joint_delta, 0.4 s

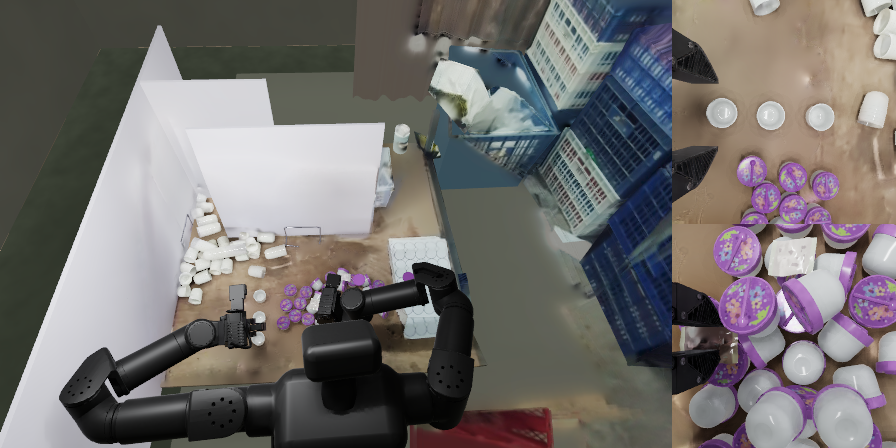R joints -73 -24 107 -110 -157 -15 -72, 307 8 51, -1 1 -100, -21 -98 -1, 22. L joints -105 92 -126 -146 132 24 65, 285 270 168, 31 0 -95, 6 -100 1, 59. Camera -109 13 1417, 53 -3 -85, -5 -100 0

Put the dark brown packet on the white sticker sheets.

R487492487476489494481497 L500500500500500500500501
